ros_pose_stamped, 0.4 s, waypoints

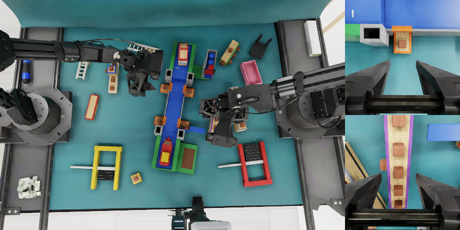R -11 -154 52, 0 1 -100, 21 98 1, 51. L 111 68 59, -9 -49 -87, -98 18 0, 38. Camera -164 7 800, 21 0 -98, -2 -100 0
right_pose: {position: {x: -0.0110, y: -0.1536, z: 0.0524}, orientation: {x: -0.105, y: -0.995, z: -0.005, w: 0.000}}
right_gripper: {position: 0.0510}
left_pose: {position: {x: 0.1112, y: 0.0682, z: 0.0591}, orientation: {x: 0.617, y: -0.743, z: 0.165, w: 0.199}}
left_gripper: {position: 0.0380}

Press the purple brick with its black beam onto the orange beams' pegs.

right_pose: {position: {x: -0.0100, y: -0.1547, z: 0.0487}, orientation: {x: -0.106, y: -0.994, z: -0.001, w: -0.001}}
right_gripper: {position: 0.0497}
left_pose: {position: {x: 0.1111, y: 0.0681, z: 0.0591}, orientation: {x: 0.617, y: -0.743, z: 0.165, w: 0.198}}
left_gripper: {position: 0.0369}
